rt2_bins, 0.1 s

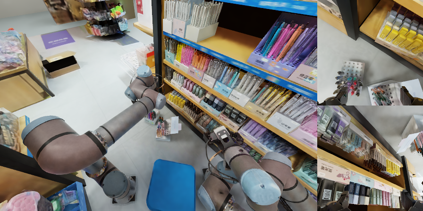R 150 -230 423, 86 -12 -50, 11 99 -5, 88. L 499 46 301, 18 -20 -96, -43 -90 10, 87. Camera -129 68 966, 65 -4 -76, -9 -100 -3

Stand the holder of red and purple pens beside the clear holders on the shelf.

0 128 128 128 128 128 128 0 122 135 118 132 132 130 0
